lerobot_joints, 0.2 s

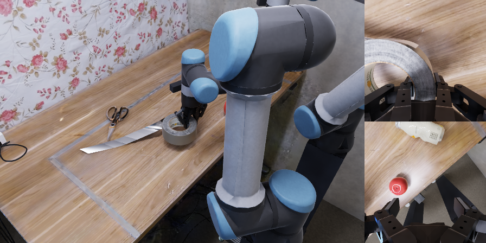R joints -205 -116 116 -90 -89 18, 337 -254 297, 0 1 -100, -68 -74 -1, 85. L joints -217 -80 124 -134 -90 -19, 444 82 63, 0 0 -100, -32 -95 0, 27. Camera -64 775 824, 47 -59 -66, -78 -63 1
{"right_j1.pos": -205.0, "right_j2.pos": -115.8, "right_j3.pos": 116.2, "right_j4.pos": -90.2, "right_j5.pos": -89.0, "right_j6.pos": 17.6, "right_grip.pos": 100, "left_j1.pos": -217.4, "left_j2.pos": -80.0, "left_j3.pos": 124.0, "left_j4.pos": -133.9, "left_j5.pos": -90.0, "left_j6.pos": -18.5, "left_grip.pos": 32}

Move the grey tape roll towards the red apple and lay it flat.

{"right_j1.pos": -205.0, "right_j2.pos": -115.8, "right_j3.pos": 116.2, "right_j4.pos": -90.2, "right_j5.pos": -89.0, "right_j6.pos": 17.6, "right_grip.pos": 100, "left_j1.pos": -222.3, "left_j2.pos": -77.0, "left_j3.pos": 123.1, "left_j4.pos": -136.0, "left_j5.pos": -90.0, "left_j6.pos": -25.9, "left_grip.pos": 0}
